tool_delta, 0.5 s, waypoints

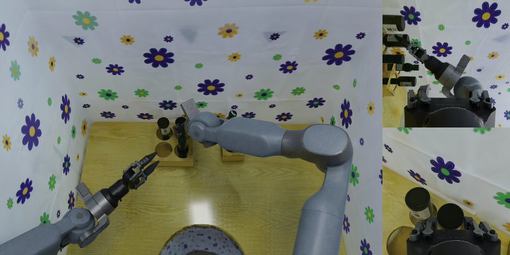R -53 1059 617, -29 82 50, 86 -1 50, 47. L -123 902 403, 72 0 70, 0 -100 0, 65. Camera 1182, -1 87 50, 100 1 0

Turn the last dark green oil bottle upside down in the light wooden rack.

R498496445497500504519 L500500500500500500501
